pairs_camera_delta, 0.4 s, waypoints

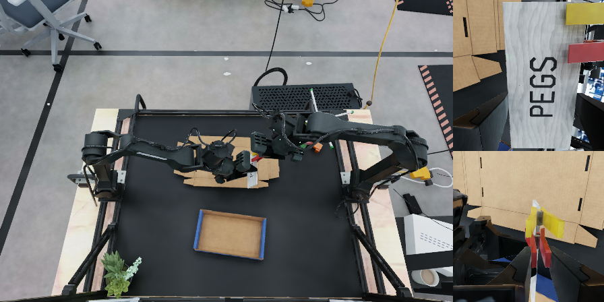R 124 15 910, -49 35 80, 87 19 45, 14. L 81 74 945, 87 22 45, 50 -36 -79, 54. Camera 1025, 0 -42 -91

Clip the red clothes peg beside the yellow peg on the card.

R: position x=+0 y=+1 z=+2 rotation rx=+0.0 ry=+0.0 rz=+0.1 grip=+18 | L: position x=+0 y=+0 z=+0 grip=-42
